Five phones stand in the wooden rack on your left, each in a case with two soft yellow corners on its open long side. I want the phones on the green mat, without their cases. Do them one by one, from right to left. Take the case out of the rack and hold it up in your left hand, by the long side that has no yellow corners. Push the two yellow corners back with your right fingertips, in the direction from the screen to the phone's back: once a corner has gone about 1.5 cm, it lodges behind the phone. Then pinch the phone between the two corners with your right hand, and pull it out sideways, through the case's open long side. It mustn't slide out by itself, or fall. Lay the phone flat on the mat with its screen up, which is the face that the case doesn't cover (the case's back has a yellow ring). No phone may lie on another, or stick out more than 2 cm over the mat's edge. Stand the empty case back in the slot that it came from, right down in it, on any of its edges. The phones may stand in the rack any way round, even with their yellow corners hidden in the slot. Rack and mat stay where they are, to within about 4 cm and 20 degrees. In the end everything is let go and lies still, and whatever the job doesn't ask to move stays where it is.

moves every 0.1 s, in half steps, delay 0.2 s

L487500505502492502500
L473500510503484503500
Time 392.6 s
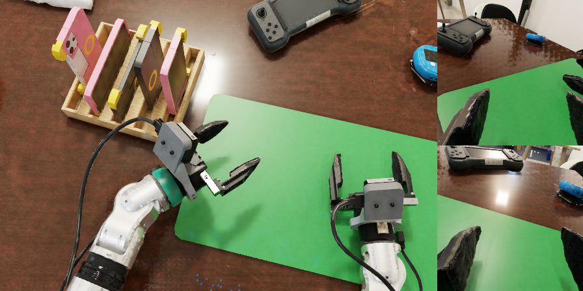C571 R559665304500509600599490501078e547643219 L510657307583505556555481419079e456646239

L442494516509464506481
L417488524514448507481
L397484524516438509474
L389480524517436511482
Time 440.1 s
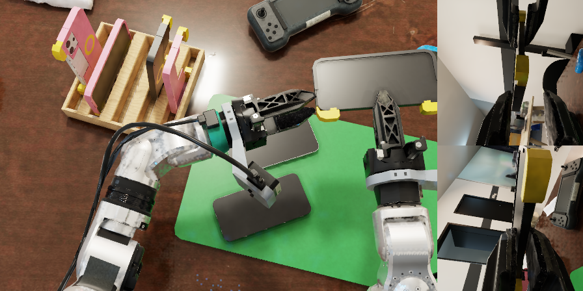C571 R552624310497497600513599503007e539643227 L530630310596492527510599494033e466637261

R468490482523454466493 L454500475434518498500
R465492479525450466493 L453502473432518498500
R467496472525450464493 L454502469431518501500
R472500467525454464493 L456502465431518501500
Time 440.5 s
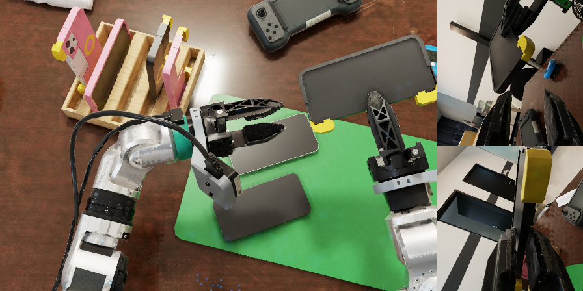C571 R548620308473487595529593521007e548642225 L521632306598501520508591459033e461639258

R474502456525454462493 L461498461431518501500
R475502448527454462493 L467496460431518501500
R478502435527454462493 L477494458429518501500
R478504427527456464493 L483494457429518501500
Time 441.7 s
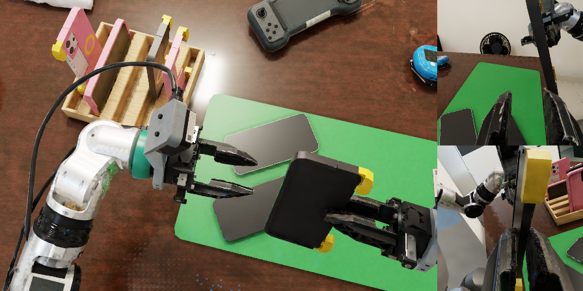C571 R532622274404499529525543587007e571628217 L512627284598506479480489403033e448637255

R516498507503508497493 L497486484466508503500e491490508
R516498509502508498493 L496492493482504502500
R516498509502508500493 L498498498492500500500
R516498509502508500493
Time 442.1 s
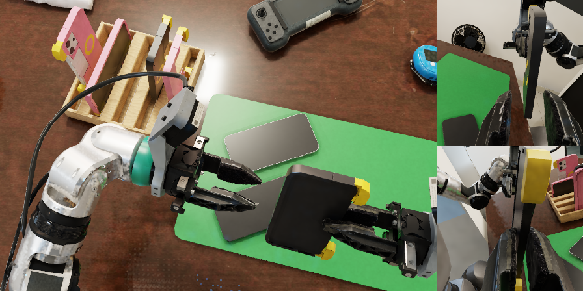C571 R532622272403500526524540588007e572628216 L512624279596501471473463411033e448636257

R516496509502508500493e507492494 L497500505
R509498506e507492494 L497502505
R504498501 L497502505
L497502505
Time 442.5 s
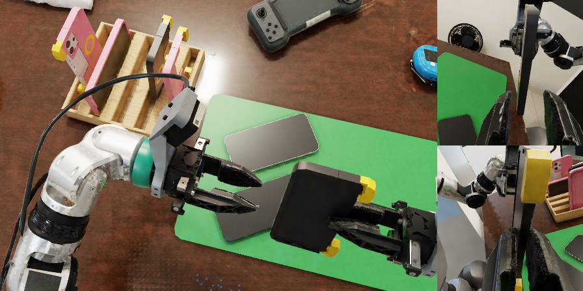C571 R533622273404501529527539588007e572627216 L512624278595500470472461412033e447635257

L497500503
hold
hold
hold
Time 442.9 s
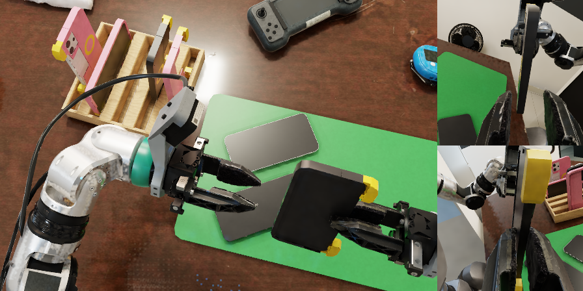C571 R534622273404500529527539588007e573627215 L512624279596499471473461412033e447635257

hold
L510500498
L520502496
L540502487
L557502480
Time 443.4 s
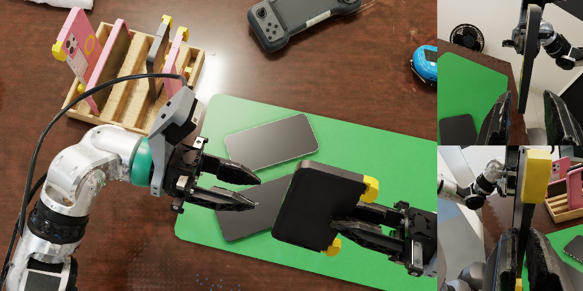C571 R534622273404500529527539588007e573627215 L512624279596499472474460412033e448636257

L557502480
L552504483
L534504489
L521504491
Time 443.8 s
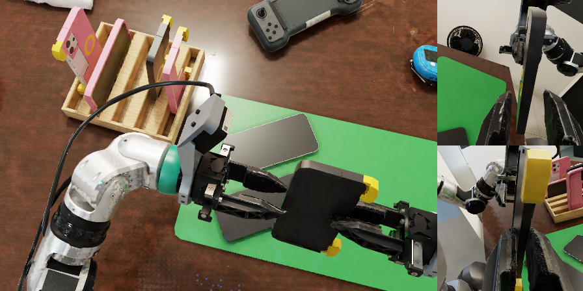C571 R534622273404500529527539588007e573627215 L521624277596498472473460412033e453638257

L509502494503502503467
L505500495502502502467
L505500495502502502481
L505500497502502502490
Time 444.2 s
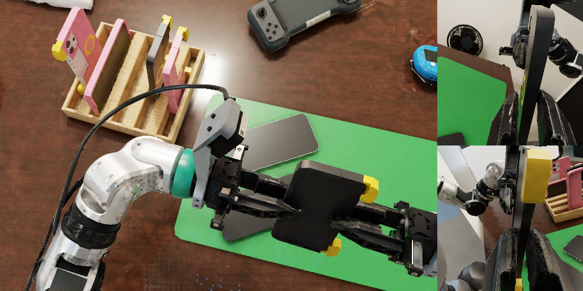C571 R534622273404500529527539588007e573627215 L524624276596499472474460412015e455638257

L503500497502502502490
L503500495502502502490
L503500495
L503500497
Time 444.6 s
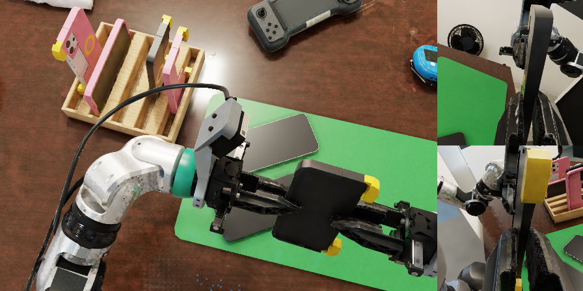C571 R534622273404500530527539588007e573627215 L524624276596500472474460412011e455638258

hold
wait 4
R498500500500500500539
R498500500500500500539
R498500500500500500529 L500494500
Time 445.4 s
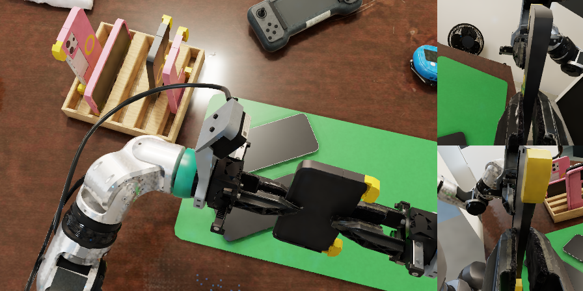C571 R534622273404500529527539588012e573627215 L524625276596501472474461412011e455638258

R498500502500500500509 L498494502
L498494502
L498494502
hold
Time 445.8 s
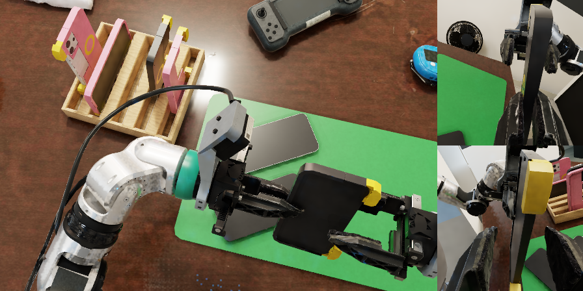C571 R534621273404500529527539588045e573627215 L524625275596501471474460412011e455638258

hold
hold
R504500501 L486498503
R506498501 L475500505
R514492499 L457500511
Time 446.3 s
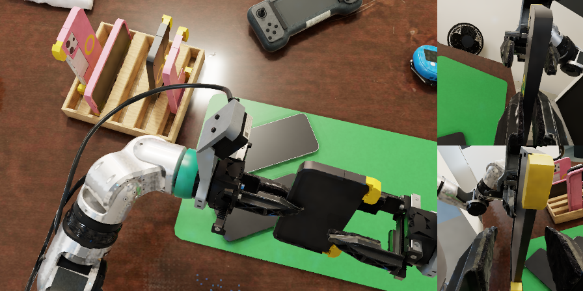C571 R534622273404500529527539588045e573627215 L524624276596501471474461412011e455638258

R520486500 L446500516
R518484500 L445500518
R514486499 L448500515
R508490500e510484498 L465500509
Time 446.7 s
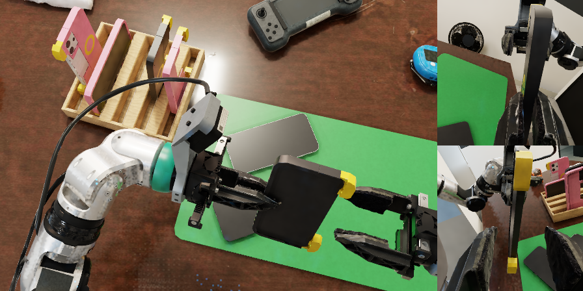C571 R536621273404501529527539588045e574626215 L517624278596501471474461412011e450636257

R506492501e510486498 L477500507
R502494500 L489502504
R500496500 L493504504
L497504503
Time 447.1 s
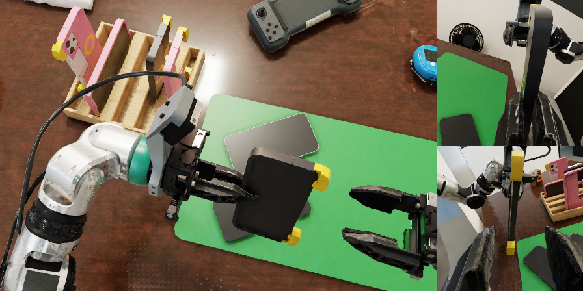C571 R537620273404501529527540588045e575624215 L511623279596500471473462412011e447635257

L497504503
L497506503
L497504503
L498504500
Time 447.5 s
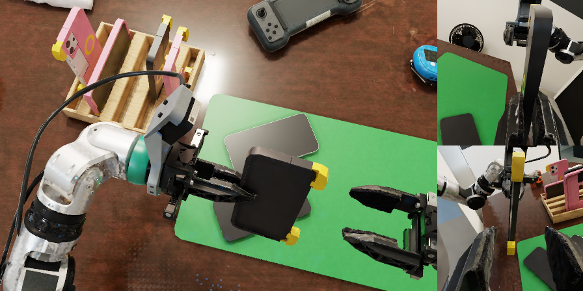C571 R537619273404500529527539588045e575624215 L511623279596500471473462412011e447635257

hold
hold
hold
hold
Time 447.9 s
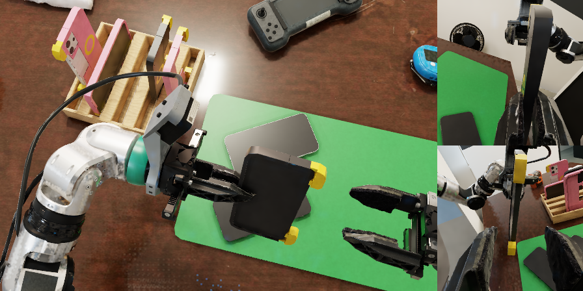C571 R537619273404500529527539588045e575623215 L511624279596500471474461412011e446635257

R491492508
R484482514
R465464526
R450450535
R454460545
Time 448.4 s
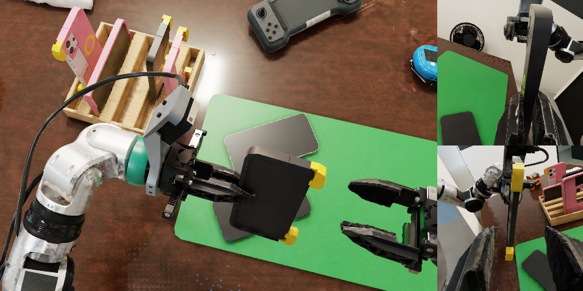C571 R536617275405500530528538588045e575623218 L511624279596500471474461412011e446635257

R467480546
R488506550494500499500
R502520549
R508524537
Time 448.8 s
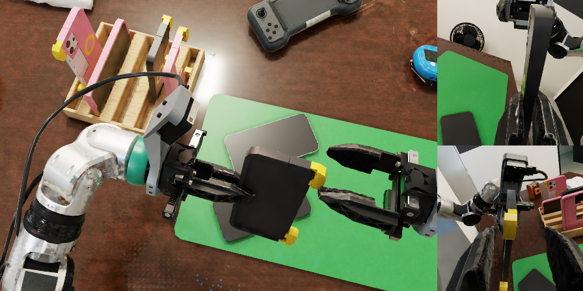C571 R529610283404499529526538589045e574622227 L511624279596500471474461412011e446635257

R506522529 L499498496
R498512490
R490506463
R483518438
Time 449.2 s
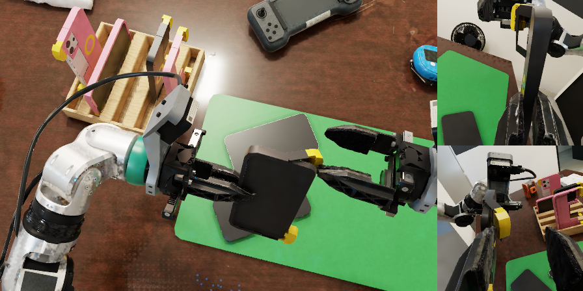C571 R530613288404500529527540588046e573621230 L511624280596501472474461412011e446635257

R479530431
R479556439506498501500
R480572453508498500500
R482586463507498496500
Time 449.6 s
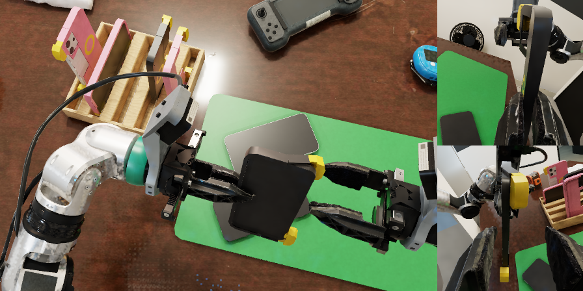C571 R528619278405501530528543586046e573625221 L510624279596500471474461412011e446635257

R482592463505496495500
R489576488503498495500
R494558511
R500540531
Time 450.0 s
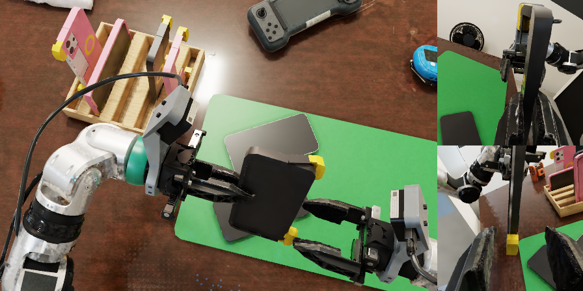C571 R526634272405500530528540587046e569631213 L510624279596500471474461412011e446635257

R502532538
R502524528 L499498496
R501514512 L499498496
R494488483
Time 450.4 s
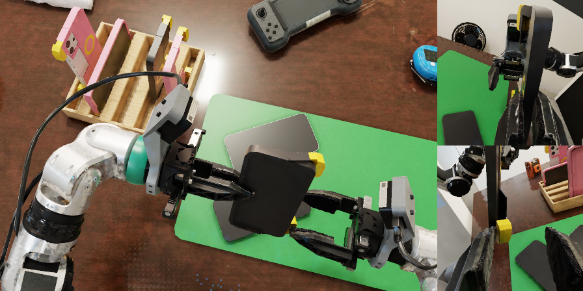C571 R526639277405500530528539588046e567633217 L511624280596501472475461412011e446635257

R490466463
R480440465502496502495
R474424483505496503495
R472424502503496503486e519478514
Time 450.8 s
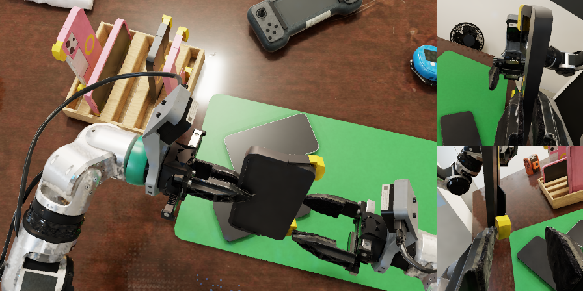C571 R526638275405502531529540587045e568632216 L510624279596500471474461412011e446635257

R472430514500496502488e516478529
R472454514498498502494
R473476508
R482492502498498500470
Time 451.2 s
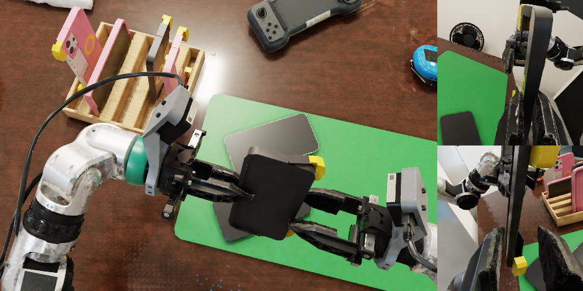C571 R523625276405501530528538588031e571629217 L510624279596500471473461412011e446635257

R487496499500496500470
R491498498500498500484
R494500499500498500493
R494500499500498500493
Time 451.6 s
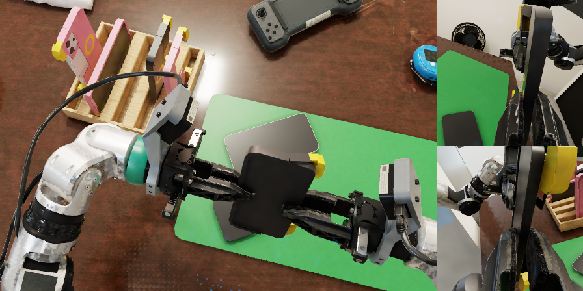C571 R521623276404501529527539588007e571629219 L511624280596501472475461412011e446635257

R494500499500498500493
R496500499
hold
hold
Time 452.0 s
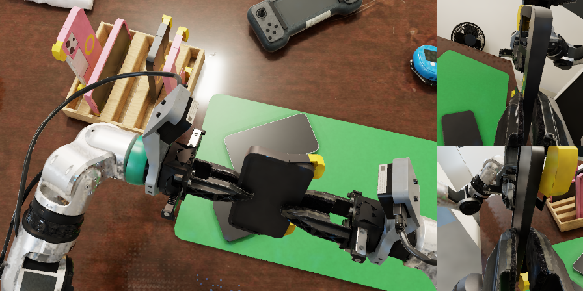C571 R520623276404501529527539588007e571629219 L510624280596501472474461412011e446635257

hold
R505500497 L498500500
R513500495 L496500501
R531500491 L488500503
R548502488 L483500508
R560502485 L478502511
R564500484 L476502511
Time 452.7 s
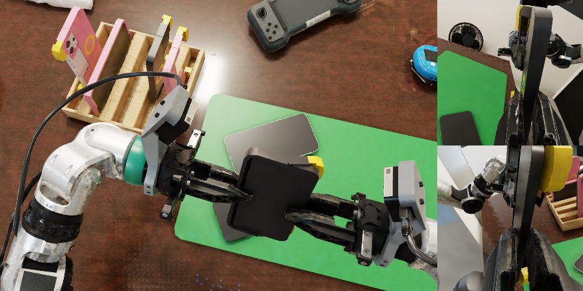C571 R523623275404501528526539588007e572628218 L510624279595500470473461412011e446634257

R571500487498506500493 L474502524502490498490
R578500490497508503493 L475500536505484495490
R567504518486526513493 L492500567514468487490
R555506546476544523493 L509500590519452482490e517514494
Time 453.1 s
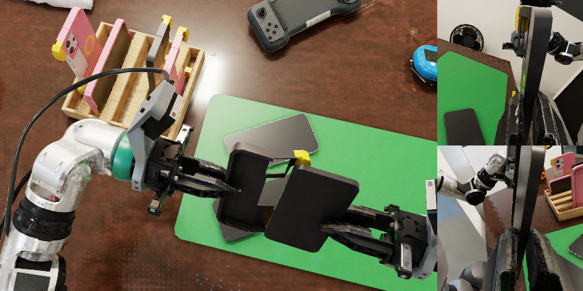C571 R533624272404501529526541587007e574625214 L506623281596498472473462411011e445634256

R544512562468554533493 L513498610522440479490e527520494
R543516566464558534493 L507492611526436478490
R545524566462558535493 L497488609526434478490
R548528563463558537493 L487484609528434478490
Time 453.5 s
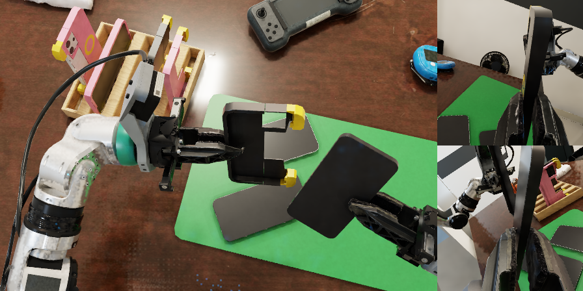C571 R542627280415496553541558570007e572627212 L508621295599486495492475404011e448636256

R553534558463558537493 L475484602526436478490
R556536553462558535493 L467486595526436478490
R560540549462558535493 L457488585526436478490
R561542544464560534493 L452490580528436478490
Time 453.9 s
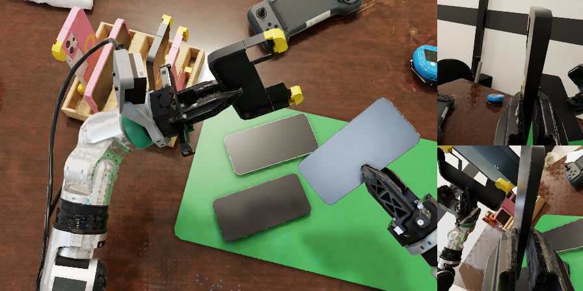C571 R549634291441497581546581536007e567633212 L506617312591468528525488404011e457640255

R561548538464560534493 L441494570526436480490
R562550534464560534493 L437498560526436480490
R561554526464558534493 L416502555521434485490
R558556520466558532493 L400502556514432491490
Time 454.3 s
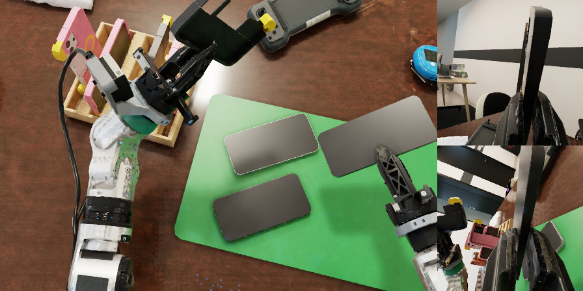C571 R559644299473511596534594499007e559639213 L497615325568447551558495418011e464640256

R548560512467558529493 L380506552506430499490
R537566509467556529493 L371506548503432503490
R524566505471550525493e440512533 L392538531483448514490
R516564501474542520493e446508532 L420570517461462521490
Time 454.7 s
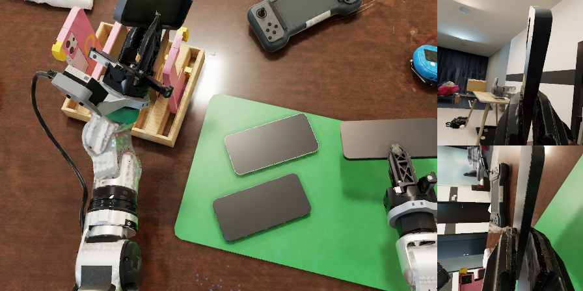C571 R567656302504531595508595468007e550643217 L478615335538438569586496449011e465639259

R508548498484524510493 L465594501444482524490
R508530500494510499493 L498596498438496526490
R501510504501500496517 L513600495436502526490
R495504505501498496517 L513604493436504526490
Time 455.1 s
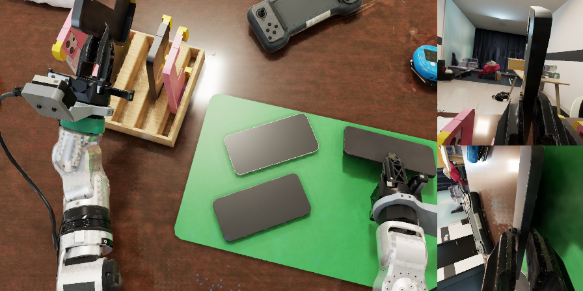C571 R570667302519547586486588456007e542644221 L463628337525461588595494470011e459642253

R494502499499498496513 L509592494451502521490
R493496497 L507582496466502515490
R489496488 L502568498482500510490
R488494480 L498566498490500508490
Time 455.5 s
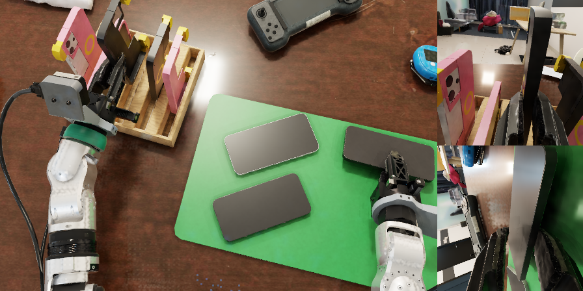C571 R570669301521547586486588455023e542644221 L465644335530494595595494469011e456644246

R485492479503496495500 L498550498497500507490
R484490481503496495500 L498554498493500508490
R483490487503494497500 L499552496489500506490
R484492493503494497500 L503530495495500505490
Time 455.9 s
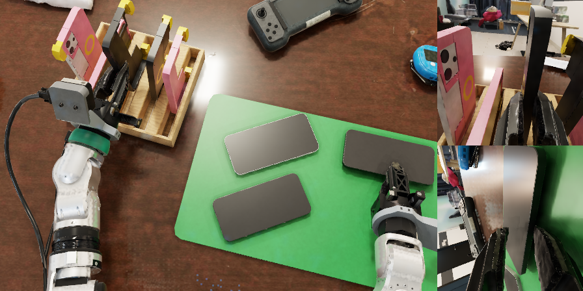C571 R570670297522548585485588455024e540645218 L464651336530497595595495470011e456644247

R487494499503494497500 L503510497
R490494502 L504508499497500507490
R488494503 L504508499497502507490
R490496502 L504508499497502507490
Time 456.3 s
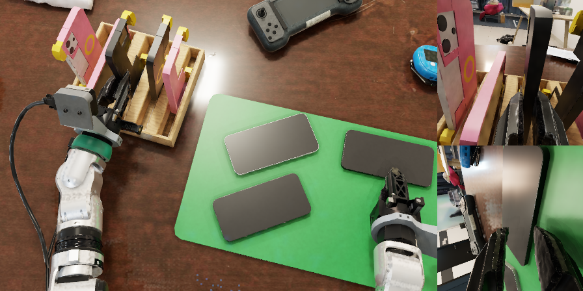C571 R570669295522547586486588455024e540645216 L464656335529500596595494471011e456644248

R490496502 L504508499497502505490
R493496504 L504508499
R496498501 L502506500
L500506500
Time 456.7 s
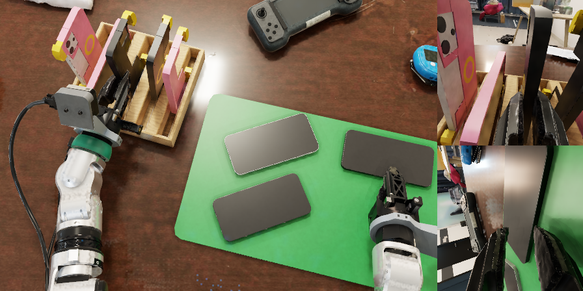C571 R569669295521546586487589456024e539645215 L464656335530500595595496470011e456644248

L500506500
L500506498
L500506498
L500506498
L500506498
L500504498
L500504498
L500504498
L500504498
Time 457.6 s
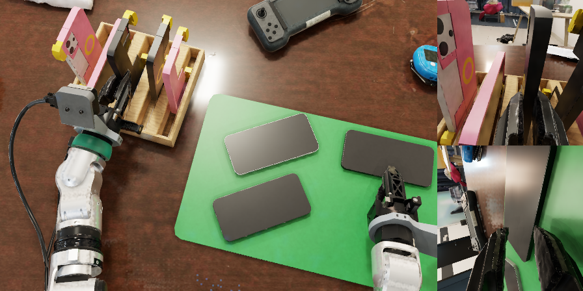C571 R568669295521546587488589456024e539645215 L464656335530500595595496470011e456644248

L500504498
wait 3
R499494496 L500502500500500500515
R499488494 L500502500500500500515
R496468491505492495500 L497498495500498500512
R494454489510484492500 L497478497508498500500
